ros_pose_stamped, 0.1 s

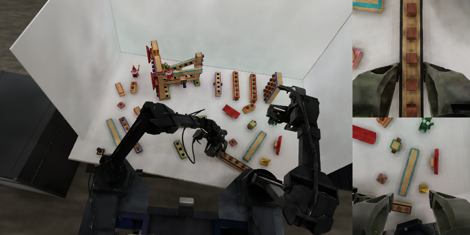R 223 -353 259, 18 -6 -98, -32 -95 0, 54. L 171 -171 30, -27 -42 -87, -87 49 3, 31. Camera -197 31 996, 50 3 -87, 7 -100 1
right_pose: {position: {x: 0.2230, y: -0.3529, z: 0.2594}, orientation: {x: 0.983, y: -0.159, z: 0.095, w: 0.015}}
right_gripper: {position: 0.0537}
left_pose: {position: {x: 0.1715, y: -0.1706, z: 0.0295}, orientation: {x: 0.491, y: -0.832, z: 0.118, w: 0.229}}
left_gripper: {position: 0.0315}

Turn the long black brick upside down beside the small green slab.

right_gripper: {position: 0.0546}
left_pose: {position: {x: 0.1722, y: -0.1738, z: 0.0513}, orientation: {x: 0.490, y: -0.832, z: 0.125, w: 0.231}}
left_gripper: {position: 0.0000}
